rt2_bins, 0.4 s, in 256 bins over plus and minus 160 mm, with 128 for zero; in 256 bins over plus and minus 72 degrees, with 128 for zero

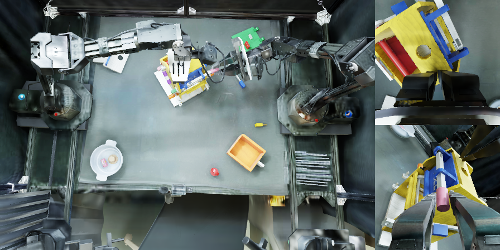R 95 -106 200, -36 92 -17, 61 37 70, 14. L 75 25 227, -3 -1 -100, -100 -4 3, 0. Camera -267 -11 1064, 19 0 -98, 2 -100 1

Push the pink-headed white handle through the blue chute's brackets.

0 124 135 128 128 128 128 255 128 128 128 128 128 128 255
